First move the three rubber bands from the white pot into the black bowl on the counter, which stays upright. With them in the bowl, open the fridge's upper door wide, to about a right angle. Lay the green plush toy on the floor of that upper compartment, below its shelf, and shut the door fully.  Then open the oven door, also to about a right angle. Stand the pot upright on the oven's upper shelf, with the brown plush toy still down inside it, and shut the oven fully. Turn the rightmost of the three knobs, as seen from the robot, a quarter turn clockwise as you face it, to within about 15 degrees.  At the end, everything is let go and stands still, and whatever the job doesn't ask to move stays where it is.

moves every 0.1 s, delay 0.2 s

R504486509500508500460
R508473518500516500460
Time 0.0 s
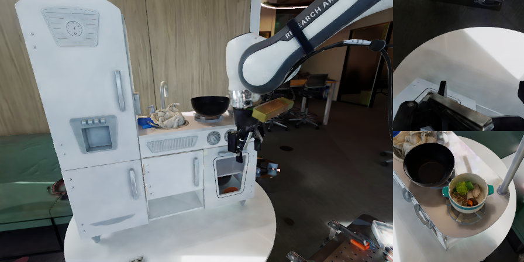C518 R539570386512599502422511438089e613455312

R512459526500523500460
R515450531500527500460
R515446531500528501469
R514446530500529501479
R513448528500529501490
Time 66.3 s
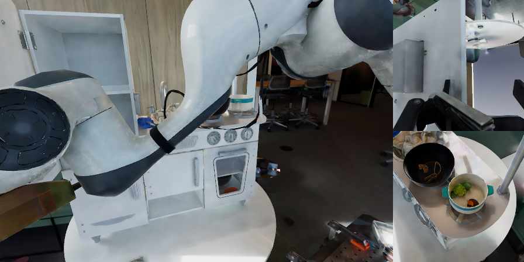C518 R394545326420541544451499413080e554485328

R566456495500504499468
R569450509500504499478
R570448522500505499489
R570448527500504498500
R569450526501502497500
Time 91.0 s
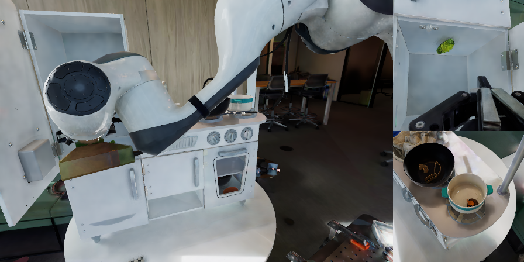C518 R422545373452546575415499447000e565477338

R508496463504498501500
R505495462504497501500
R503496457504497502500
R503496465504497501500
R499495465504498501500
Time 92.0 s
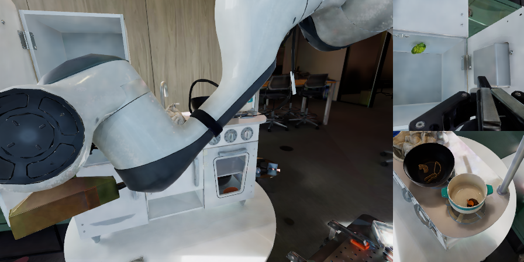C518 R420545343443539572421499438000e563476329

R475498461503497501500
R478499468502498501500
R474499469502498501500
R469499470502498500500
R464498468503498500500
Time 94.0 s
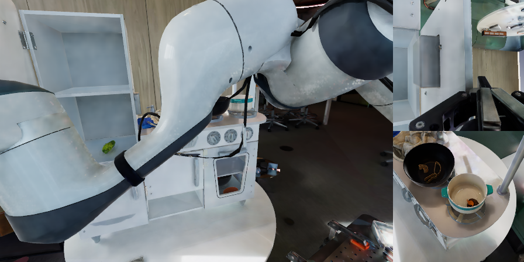C518 R393545335438535570425498434000e545497324

R556494528
R548494526
R549494530
R550494532
R553495534
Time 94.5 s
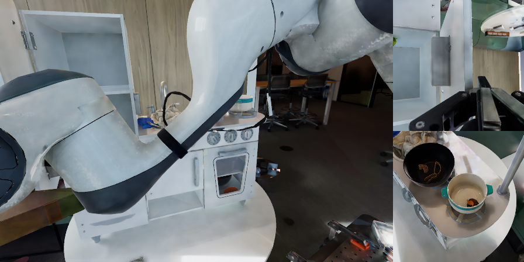C518 R408545341437535570425499433000e556483329

R546495529
R544495531
R543495532
R544496534
R538496528
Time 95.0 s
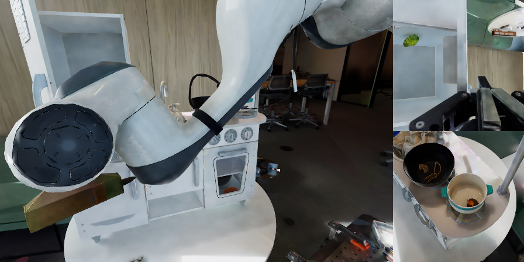C518 R419544350438535570425499434000e565475331

R537496531
R535496534
R535496539
R530496533
R528496535
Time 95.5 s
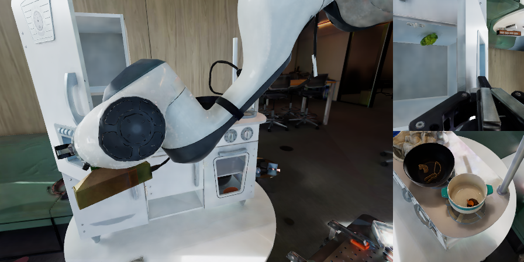C518 R430544364438534570425500434000e574468332

R525496536
R525496541
R521496534
R519496537
R516496538
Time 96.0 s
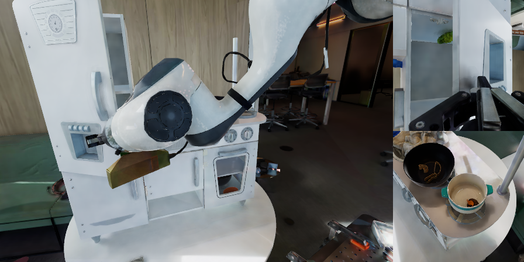C518 R436544377438534571425500434000e578466334

R515496543
R512496533
R507495536
R503494538
R500494532
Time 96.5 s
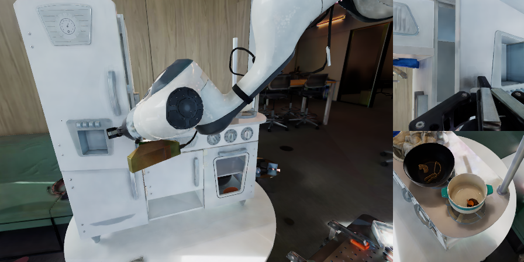C518 R441545392438534571425501434000e581466337

R497497530
R494499526
R492501520
R491501517
R492501511
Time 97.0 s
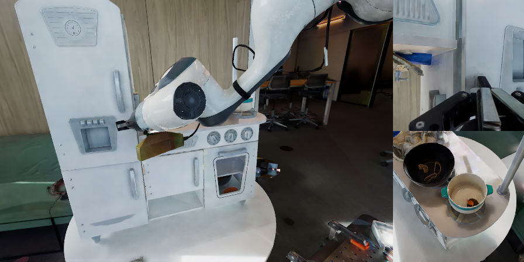C518 R442543403438533571425501434000e581467340

R494500507
R495499504
R496499503
R505498491
R513497478
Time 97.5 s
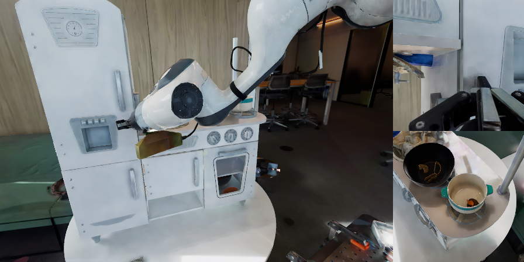C518 R441544405438534571425500434000e580467341

R521495469
R524493468
R534476463500500500530
R544461461501501500530
R539464470500502500527
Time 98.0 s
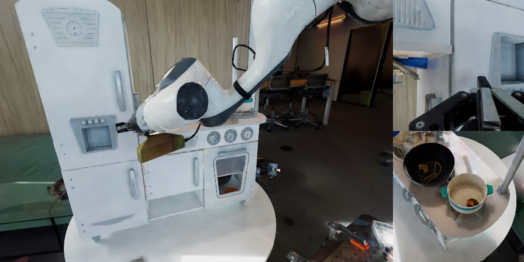C518 R443544397436535569427500432003e583465337

R533474480501502500517
R524487489501501499507
R517498495
R512502498
R510501499
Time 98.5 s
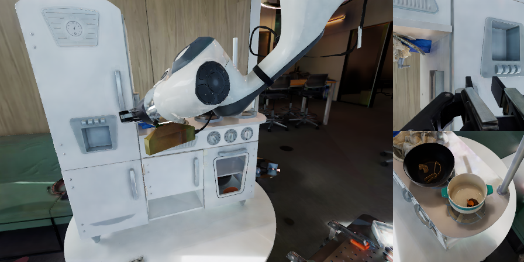C518 R450534390436533569427500432030e591460329

R508499499
R506497499
R504497499
R502498500
hold
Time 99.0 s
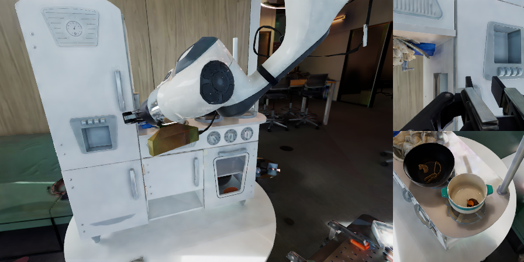C518 R453535390437534570426499433030e593459328

hold
R498501500
R498501499
R498501499
R498501499
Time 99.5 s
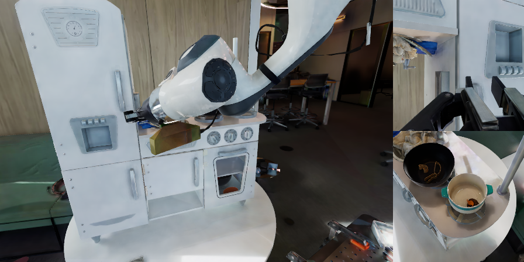C518 R454534390437534570426500433030e593459328

R498501500
R498501500
R499501501
R499501501
R499502502e498501501
R502504504501501497500e498501502
R506508508503502494500e498501502
R512513512506503491500e498501502
R519518518508504487500e499501503
R525522523510505483500e499501503
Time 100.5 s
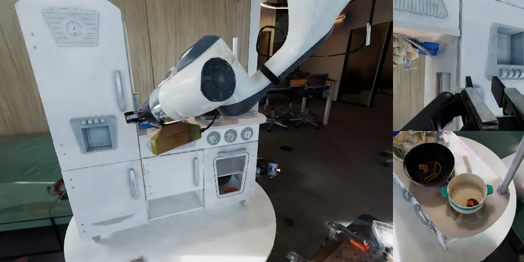C518 R455536391439536571426505433030e593459328

R531525527511505480500e499501503
R537527530512506476500e499501503
R544530531512506473500e500501503
R549532531512506470500e500501503
R554533530512506467500e500500503
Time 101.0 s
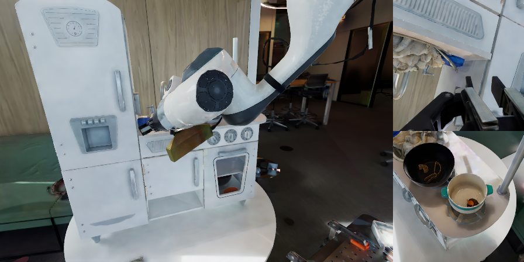C518 R464544398451540578426529439030e593459329

R559534530511506465500e500501503
R563534528509505463500e500501503
R566534526507505462500e500500503
R568532523506505461500e500500503
R569530519504504461500e500500503
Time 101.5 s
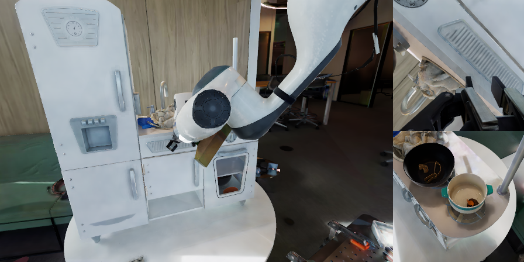C518 R486559410478546586447568450030e593459330

R568528515502504461500e500500503
R567525512500503462500e500500502
R565522510499503464500e500500502
R561519507498503467500e500500502
R556516504497503470500e500500502
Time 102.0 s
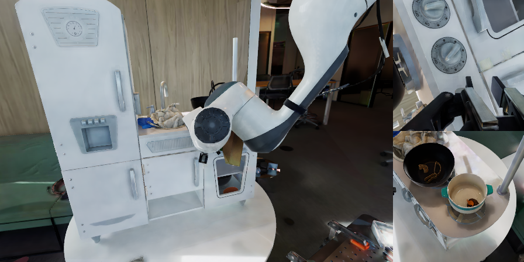C518 R511570416505549587484586452030e593460331

R548512501497502473500e500500501
R540509500498502478500e500500501
R532505500498501483500e500500501
R522502500499501488500e500500501
R513500501500501493500e500500500
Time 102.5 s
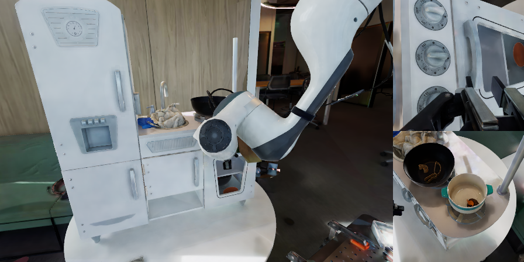C518 R528576416522549584510585448030e593460332

R508497502501501496500
R505496503
R504496502
R503496502
R503496501
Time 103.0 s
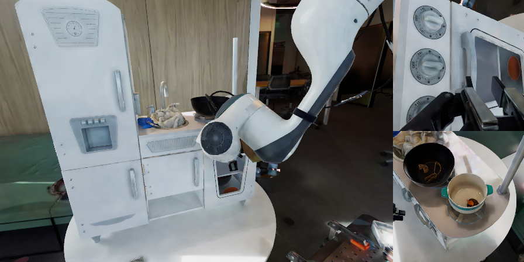C518 R531577416526549583517583446030e593460332

R502497501
R501497500
hold
hold
R498499499
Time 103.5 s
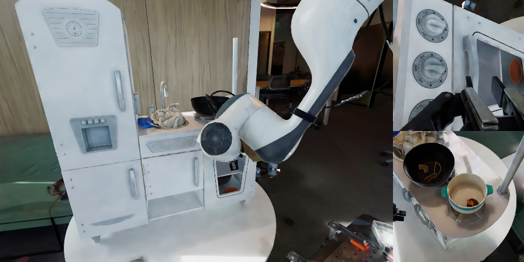C518 R532577417527548584517583447030e593460332

hold
hold
hold
hold
hold
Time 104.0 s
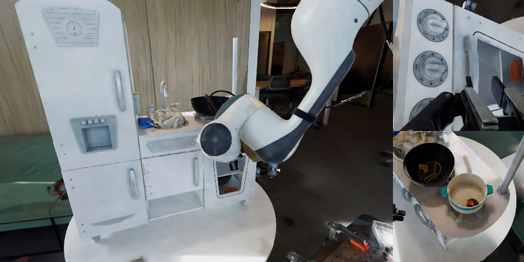C518 R532576416527548584517583447030e593460332

R504507513
R508512523
R510516530
R507516527
R504518525
R500517523
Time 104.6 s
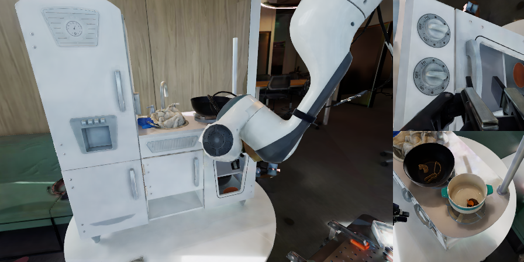C518 R536578421529546584516584448030e592460334

R499516522
R499515520
R499514518
R499513516499498502500
R499512516499498502500
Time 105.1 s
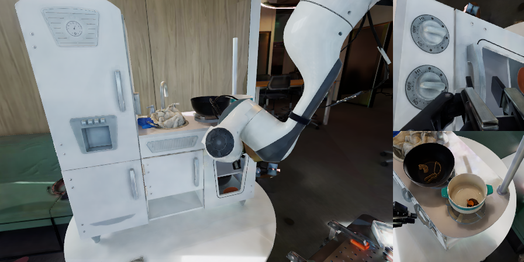C518 R537581427529546584516584448030e591462337

R499512516499498502500
R499512516498498501500
R498511513498498501500
R497510510498498501500
R496508508498497501500
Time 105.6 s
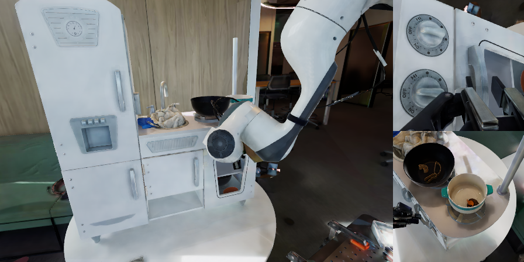C518 R538583430529546584516584449030e590463339

R496507507498497501500
R496507507498497501500
R497507507498498501500
R498506507
R499505505
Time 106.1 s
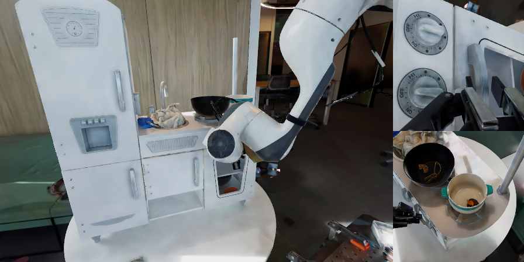C518 R538583431528546584516584448030e589463340

R499503502
hold
hold
hold
hold
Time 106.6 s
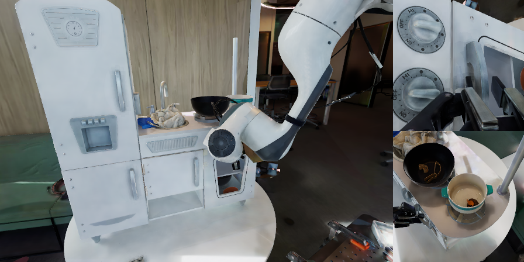C518 R537585432527548584516584447030e589464342

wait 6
R500498499500500500477
R500498499500500500477
R500498499500500500481
R500499499500500500490
R500499499500500500490
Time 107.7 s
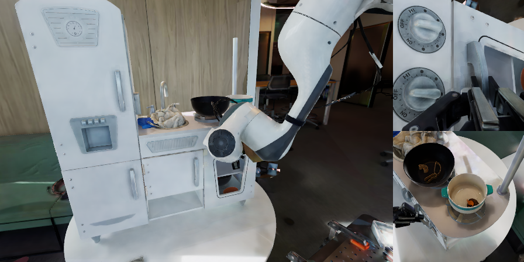C518 R537585432527548584516584447017e589463341

R500499499500500500490
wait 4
R503499494500494500490
R506499490500489500490
R510499486500485500490
R512499484500482501490
R513499483500481501490
R514499483500481501490
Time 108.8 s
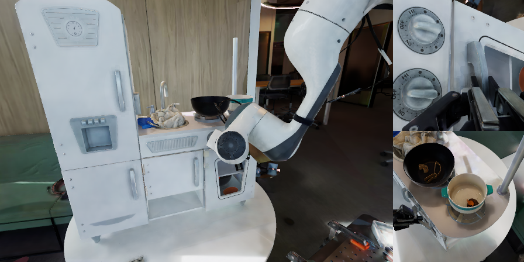C518 R539585430518547586522584450017e593461338

R515499484500481501490
R515499485499481501490
R516499486499482501490
R517499486499482500490
R517499487499483500490
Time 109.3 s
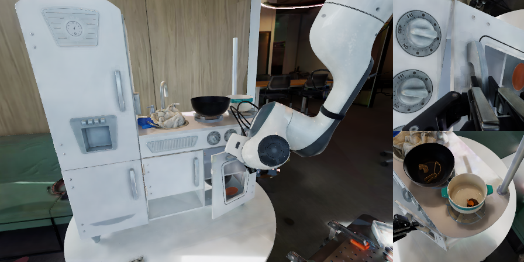C518 R543585425500547588532584456017e600458332

R516499489499485500490
R514499491499487500490
R510499493500492500490
R509499494500493500490
R509499494499492501490
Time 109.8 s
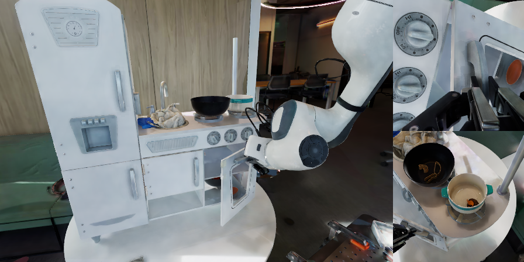C518 R548585421482547586540584463017e606456327

R510499494499491501490
R511499494499491501490
R508499495499494501490
R506499496499496501490
R504499497
